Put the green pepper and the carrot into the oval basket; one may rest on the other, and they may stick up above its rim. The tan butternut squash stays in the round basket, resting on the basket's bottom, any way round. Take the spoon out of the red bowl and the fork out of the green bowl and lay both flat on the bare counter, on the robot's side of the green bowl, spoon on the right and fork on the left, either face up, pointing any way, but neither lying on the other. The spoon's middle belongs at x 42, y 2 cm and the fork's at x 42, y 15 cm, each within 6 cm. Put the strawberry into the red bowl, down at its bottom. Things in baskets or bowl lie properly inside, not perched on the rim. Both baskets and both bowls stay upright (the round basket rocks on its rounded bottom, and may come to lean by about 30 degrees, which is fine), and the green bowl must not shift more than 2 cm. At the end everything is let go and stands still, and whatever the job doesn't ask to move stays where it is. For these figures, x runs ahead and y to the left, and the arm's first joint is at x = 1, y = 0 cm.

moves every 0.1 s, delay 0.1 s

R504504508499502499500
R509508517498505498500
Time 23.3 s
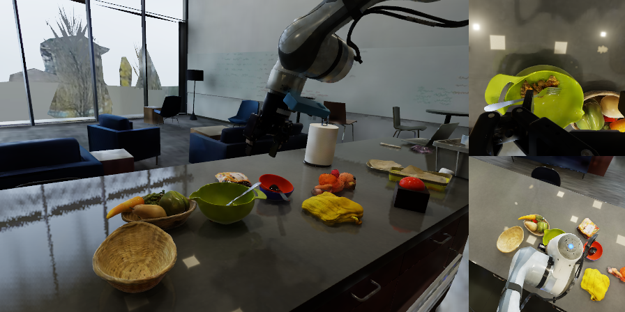C516 R522552425476597501424482438087e615442350

R518515534496510495490
R524520549494514493490
R529526562493517491487
R532530570492518489494
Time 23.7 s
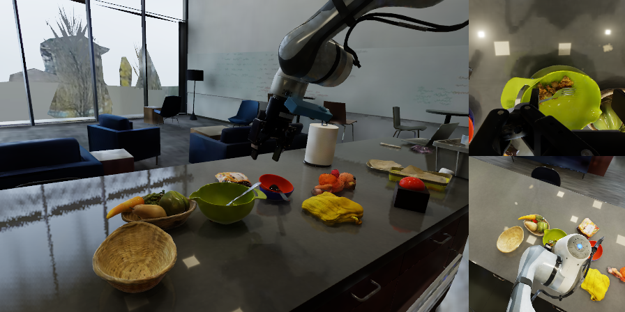C516 R527556433478598500418482446076e613442354

R532533573491519488488
R532535573490519488493
R530537572490519488488
R529538570490520488493
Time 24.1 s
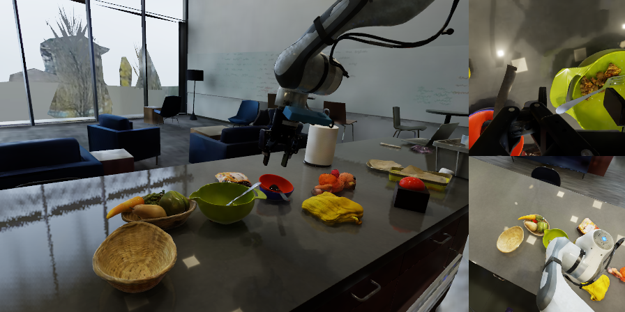C516 R536564449485599496409485461063e605445365

R527537565491519488486
R524536560491518488492
R520532551492516489490
R516528544493514490500
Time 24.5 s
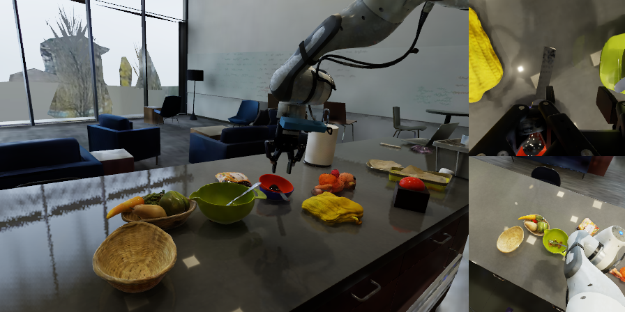C516 R546577469494599489402492483049e596453382

R512521535494511492495
R510515528495508493500
R506507519497505495500
R504502512498503496500
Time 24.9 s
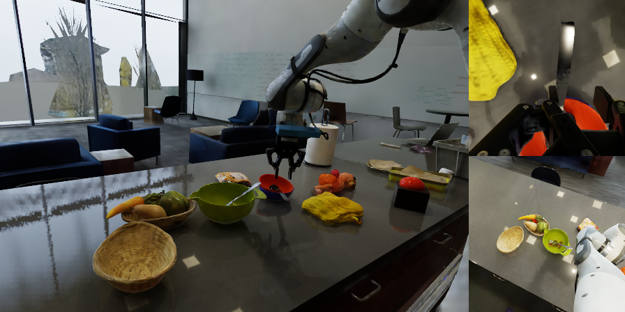C516 R550584478498599484400497493043e591460391

R503498507498502497500
R503496504498502497500
R503496503498501497500
R504496502499501497500
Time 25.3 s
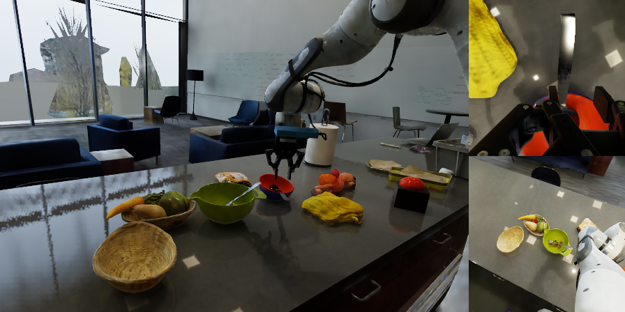C516 R550585480499599484400498495043e590462393

R504497502
R504498502
R504498502
R504498502
R504498502
R504498502
R503498502
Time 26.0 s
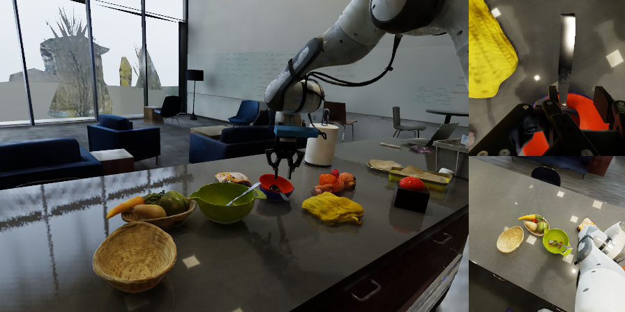C516 R550585480499599483400499495043e590462393

R502498502
R502499502
hold
hold
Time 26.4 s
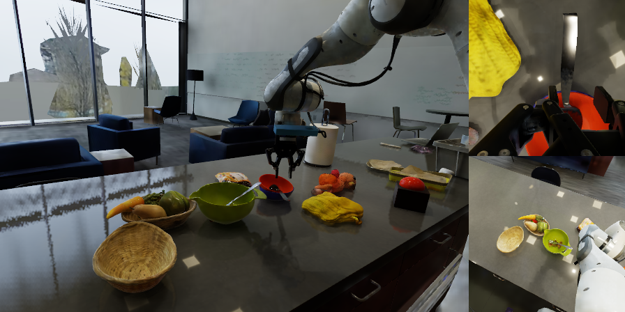C516 R551584480501599483400501496043e590463394

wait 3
R499510498
R499520497
R498533495
R496543494
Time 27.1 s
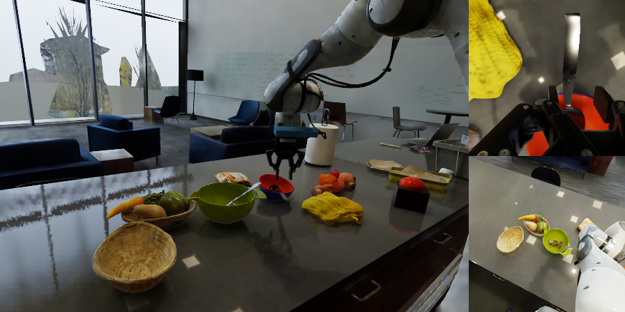C516 R551587480502598482400502496043e589464395

R494542495
R494536496501500503500
R494527496502500503500
R494520497502500504500
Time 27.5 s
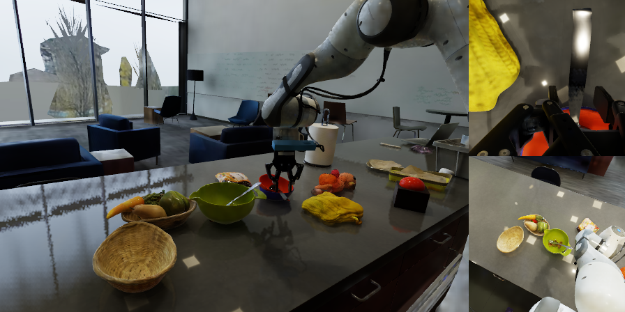C516 R552598478505598481400504495043e587468398

R493512498502501504500
R494507497502501505500
R494503497502501505460
R494501497502501505460
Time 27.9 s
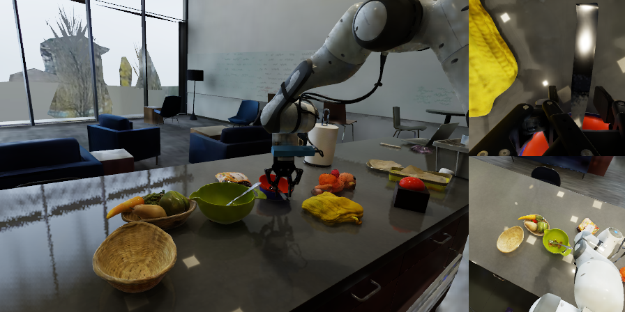C516 R552602478505598481400504495043e586470399

R494501496501501505460
R494501496501501505470
R495501496501501505480
R495501495501500505482
